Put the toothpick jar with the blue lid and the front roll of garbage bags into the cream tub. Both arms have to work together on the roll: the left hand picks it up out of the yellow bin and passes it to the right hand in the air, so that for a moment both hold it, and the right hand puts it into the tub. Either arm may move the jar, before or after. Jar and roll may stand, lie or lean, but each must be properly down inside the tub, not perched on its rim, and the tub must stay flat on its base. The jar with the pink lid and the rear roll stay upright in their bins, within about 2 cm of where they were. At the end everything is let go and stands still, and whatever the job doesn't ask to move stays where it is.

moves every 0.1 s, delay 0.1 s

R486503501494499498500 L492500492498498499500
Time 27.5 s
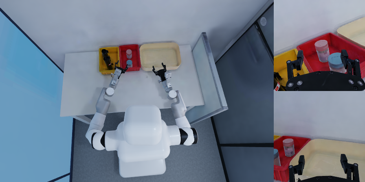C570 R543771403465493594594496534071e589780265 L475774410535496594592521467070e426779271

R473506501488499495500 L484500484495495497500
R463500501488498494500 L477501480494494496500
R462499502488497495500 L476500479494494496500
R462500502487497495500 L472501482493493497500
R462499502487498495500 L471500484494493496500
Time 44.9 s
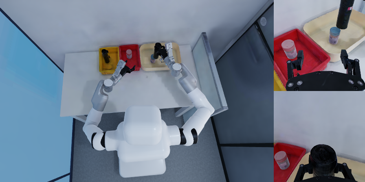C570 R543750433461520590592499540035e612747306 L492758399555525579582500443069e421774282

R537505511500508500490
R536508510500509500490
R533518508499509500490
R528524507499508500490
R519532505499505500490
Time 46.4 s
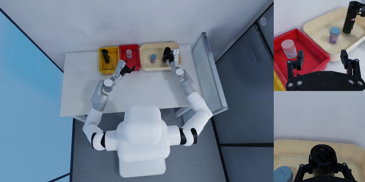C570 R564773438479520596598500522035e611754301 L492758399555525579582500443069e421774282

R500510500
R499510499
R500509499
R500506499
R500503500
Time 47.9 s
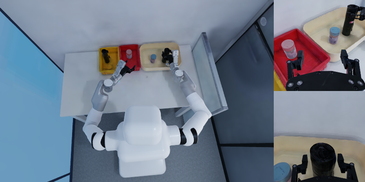C570 R564777438479520596598500522064e610755301 L492758399555525579582500443069e421774282

hold
hold
hold
hold
R502494493
R504488485
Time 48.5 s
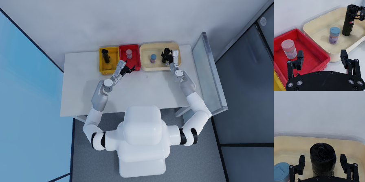C570 R564777438479520596598500522069e611754301 L492758399555525579582500443069e421774282

R508480477
R510476472
R510476471
R509478472
R507483478
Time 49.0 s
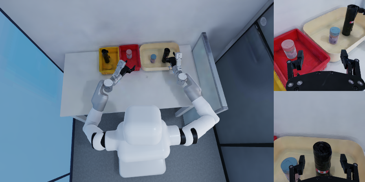C570 R567767426479520596598500522069e619750292 L492758399555525579582500443069e421774282

R505486484
R503493492
R502497497
hold
hold
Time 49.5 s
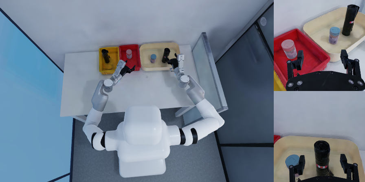C570 R568762420478520596598499522069e624747288 L492758399555525579582500443069e421774282

hold
hold
hold
hold
hold
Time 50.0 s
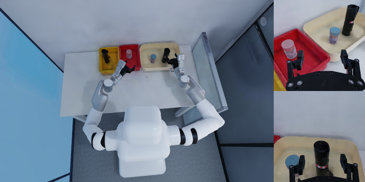C570 R568762420479520596598500522069e624747288 L492758399555525579582500443069e421774282

hold
hold
hold
hold
hold
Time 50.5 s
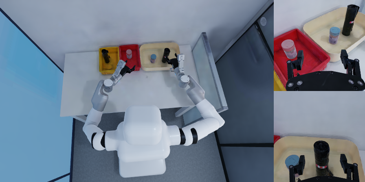C570 R568762420479520596598500522069e624747288 L492758399555525579582500443069e421774282

hold
hold
hold
hold
hold
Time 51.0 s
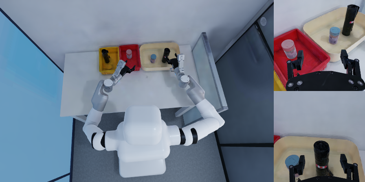C570 R568762420479520596598500522069e624747288 L492758399555525579582500443069e421774282

done
